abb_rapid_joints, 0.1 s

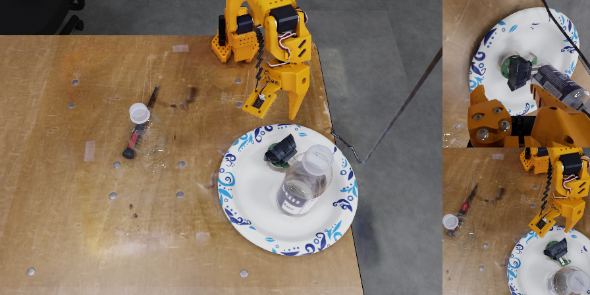R joints -19 -9 5 68 -153, 226 73 112, 42 15 -90, 64 65 40, 49. Camera 545 -36 601, -45 0 -89, 0 100 0
MoveAbsJ [-18.8,-8.7,4.6,67.6,-153.1], vmax, fine, tool0;
g_MoveTo 49.1;

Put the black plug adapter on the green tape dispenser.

MoveAbsJ [-18.3,-13.5,5.8,69.2,-153.1], vmax, fine, tool0;
g_MoveTo 49.5;
